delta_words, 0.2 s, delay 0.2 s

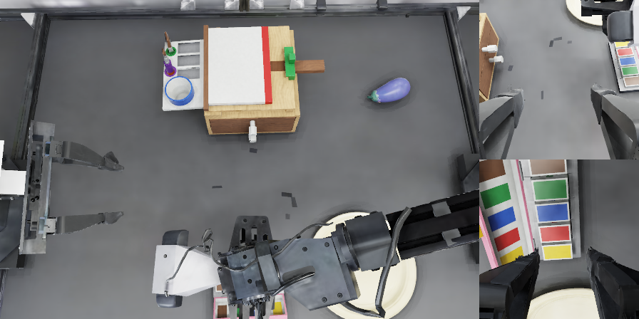R 19 612 12, 6 100 2, 3 -2 100, 36. L -164 471 109, 88 47 7, 2 11 -99, 53. Camera 679, -1 95 30, 100 1 0

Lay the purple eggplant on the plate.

R right 34 up 6 away 46 tipaway 4 cw 17 tipright 1 close 1 L right 2 up 3 away 1 ccw 3 tipleft 14 open 6
